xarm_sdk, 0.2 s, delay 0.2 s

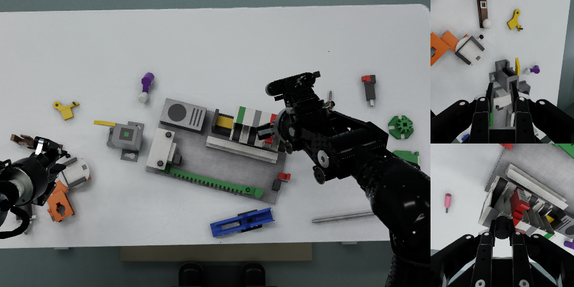R 456 -119 149, 25 7 -97, -25 97 0, 22. L 374 339 202, 43 -19 -88, 86 -19 46, 27. Camera 186 27 1243, 21 0 -98, -1 -100 0
right.set_servo_cartesian([456.0, -118.8, 149.2, -180.0, 15.2, -165.4])
right.set_gripper_position(214)
left.set_servo_cartesian([374.5, 338.7, 202.0, 152.2, 4.8, 75.0])
left.set_gripper_position(264)

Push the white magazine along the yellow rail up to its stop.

right.set_servo_cartesian([457.2, -112.0, 149.2, -180.0, 15.2, -165.4])
right.set_gripper_position(0)
left.set_servo_cartesian([374.3, 338.5, 201.9, 152.2, 4.8, 75.1])
left.set_gripper_position(273)
